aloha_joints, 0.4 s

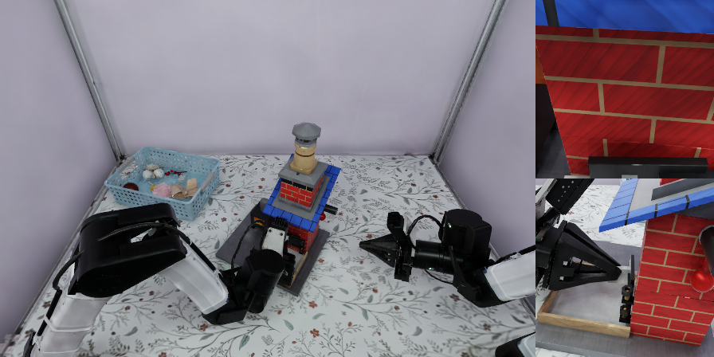R joints 17 82 13 51 -50 -21, 247 -188 129, 36 91 -20, 93 -34 13, 0. L joints -67 127 55 53 -43 -14, 300 -11 64, 90 -37 -23, -38 -93 0, 6. Camera -184 17 678, 77 1 -64, 1 -100 -1
[-1.173, 2.224, 0.956, 0.922, -0.757, -0.240, 0.07, 0.293, 1.438, 0.224, 0.890, -0.872, -0.372, 0.00]

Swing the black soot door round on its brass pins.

[-1.119, 2.217, 0.910, 0.989, -0.591, -0.187, 0.00, 0.293, 1.438, 0.224, 0.890, -0.872, -0.372, 0.00]
